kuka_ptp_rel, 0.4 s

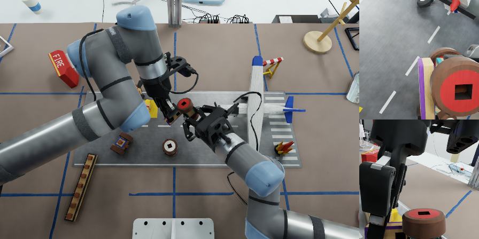R joints 16 -66 91 -21 58 23, 460 -55 136, 73 52 -44, 63 -76 15, 32. L joints -39 -144 -76 -89 -142 -6, 443 12 125, -39 -20 -90, -72 -53 44, 16. Camera 226 -18 691, 35 -1 -94, -1 -100 1

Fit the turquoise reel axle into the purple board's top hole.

R: PTP_REL {A1 0.00, A2 0.00, A3 -0.01, A4 -0.03, A5 0.06, A6 0.00}
R: GRIP(0.0)
L: PTP_REL {A1 0.15, A2 -0.15, A3 -0.22, A4 0.70, A5 0.84, A6 4.05}
L: GRIP(0.0)
